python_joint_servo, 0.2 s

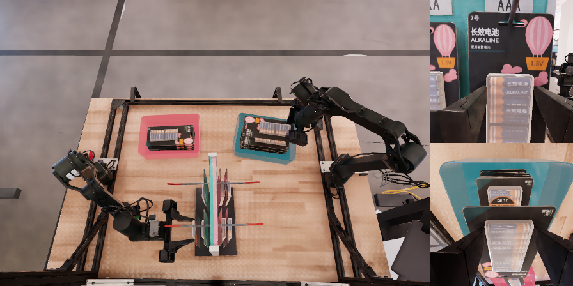R joints -47 72 56 -59 -12 142, 162 -267 143, 5 33 -94, -99 15 1, 50. L joints -45 110 39 86 -46 10, -218 73 221, 3 -98 20, -100 -3 1, 50. Camera -312 -7 1026, 42 2 -91, 1 -100 -1
right.servo_j([-0.828, 1.252, 0.969, -1.035, -0.207, 2.484])
right.gripper.move(0.050)
left.servo_j([-0.783, 1.913, 0.686, 1.494, -0.808, 0.180])
left.gripper.move(0.050)

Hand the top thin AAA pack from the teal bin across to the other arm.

right.servo_j([-0.829, 1.250, 0.995, -1.056, -0.209, 2.485])
right.gripper.move(0.008)
left.servo_j([-0.769, 1.934, 0.697, 1.513, -0.792, 0.183])
left.gripper.move(0.009)
